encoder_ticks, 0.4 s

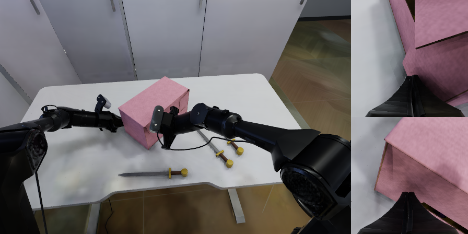R joints 31 103 -69 47 26 -87, 368 25 97, 39 59 -71, 92 -25 30, 0. L joints 6 125 -80 -73 60 102, 466 161 36, 30 -77 -56, -83 -51 24, 0. Camera -15 -10 607, 65 -5 -76, -7 -100 0
2405,3220,1258,2586,2342,1056,0,2118,3465,1135,1215,2733,3213,0

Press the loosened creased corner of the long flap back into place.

2406,3223,1256,2586,2342,1057,0,2097,3435,1150,1178,2726,3222,0
